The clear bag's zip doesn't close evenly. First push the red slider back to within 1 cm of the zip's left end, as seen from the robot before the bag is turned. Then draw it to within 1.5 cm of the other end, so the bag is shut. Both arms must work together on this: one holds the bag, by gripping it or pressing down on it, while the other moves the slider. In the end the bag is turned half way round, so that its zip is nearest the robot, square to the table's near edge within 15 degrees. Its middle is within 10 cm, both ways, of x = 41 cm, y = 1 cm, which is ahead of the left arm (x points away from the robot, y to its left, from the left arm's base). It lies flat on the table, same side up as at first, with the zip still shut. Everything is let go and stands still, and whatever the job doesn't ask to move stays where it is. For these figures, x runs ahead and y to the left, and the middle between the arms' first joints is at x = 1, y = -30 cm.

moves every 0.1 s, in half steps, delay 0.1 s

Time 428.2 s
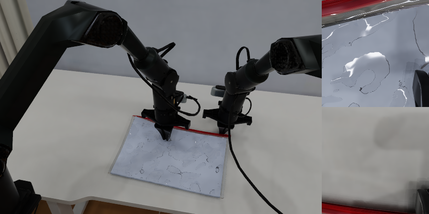C538 R548658414494597523599508489000 L504652400506600505591497459000

R501498506 L504508520506502497500
R501502506502498500500 L507504525507502495500
R501502504 L506506523507502495500
R501500504 L502510520507502495500
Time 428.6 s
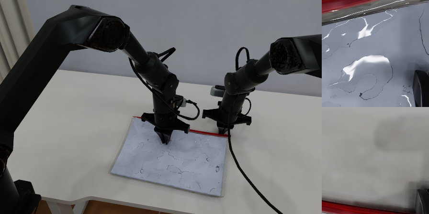C538 R548658414494597523599509489000 L504655399505600505591497459000

R501500504 L499514516505500495500
R501500504 L496518513506500497500
R501500504 L492522510
R501500504 L491528506
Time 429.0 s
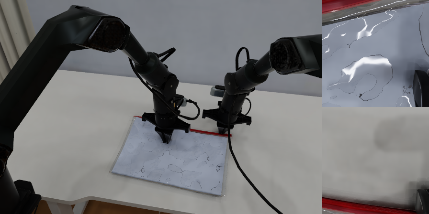C538 R548658414494597523599509489000 L505655400506600506591497459000

R501500504 L489530504
R501500504 L489528504
R501500504 L489528504
R501500504 L489528504
